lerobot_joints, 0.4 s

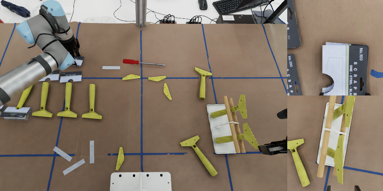R joints 26 -119 148 -78 106 62, 211 -429 225, 0 0 -100, 16 -99 0, 41. L joints -57 -141 -42 -109 -129 -121, 712 366 14, -11 4 -99, 98 -14 -11, 64. Camera 188 6 779, 36 -2 -93, -2 -100 2
{"right_j1.pos": 25.8, "right_j2.pos": -119.1, "right_j3.pos": 147.8, "right_j4.pos": -77.5, "right_j5.pos": 106.3, "right_j6.pos": 62.0, "right_grip.pos": 47, "left_j1.pos": -56.7, "left_j2.pos": -140.9, "left_j3.pos": -42.3, "left_j4.pos": -108.6, "left_j5.pos": -129.2, "left_j6.pos": -120.7, "left_grip.pos": 73}

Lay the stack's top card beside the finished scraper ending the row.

{"right_j1.pos": 25.8, "right_j2.pos": -119.1, "right_j3.pos": 147.8, "right_j4.pos": -77.5, "right_j5.pos": 106.3, "right_j6.pos": 62.0, "right_grip.pos": 46, "left_j1.pos": -57.4, "left_j2.pos": -139.5, "left_j3.pos": -47.2, "left_j4.pos": -104.5, "left_j5.pos": -129.5, "left_j6.pos": -120.1, "left_grip.pos": 58}
